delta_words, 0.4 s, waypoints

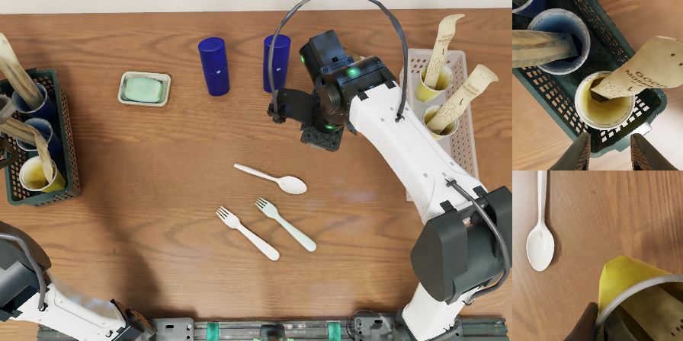R 105 742 326, -14 98 14, 27 -10 96, 6. L -446 705 268, 16 96 23, 92 -6 -38, 27. Camera 900, 0 95 32, 100 0 0

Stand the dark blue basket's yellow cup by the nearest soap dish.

R left 140 down 38 away 13 ccw 16 tipleft 2 close 6 L left 16 down 64 away 11 tipnear 8 cw 8 tipright 1 close 1
